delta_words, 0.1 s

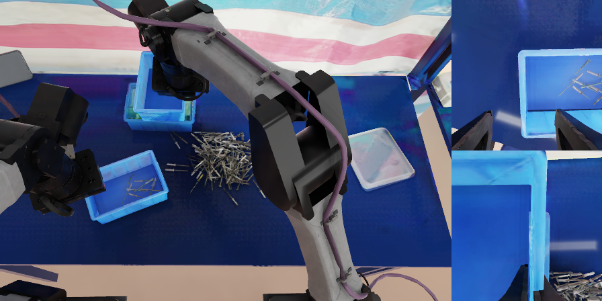R -52 593 420, 1 96 29, 100 -1 0, 2. L -223 591 202, -7 99 15, 91 0 41, 47. Camera 690, 5 90 43, 100 -6 0

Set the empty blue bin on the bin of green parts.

R left 5 down 10 away 2 ccw 1 close 2 L near 1 tipaway 0 close 1
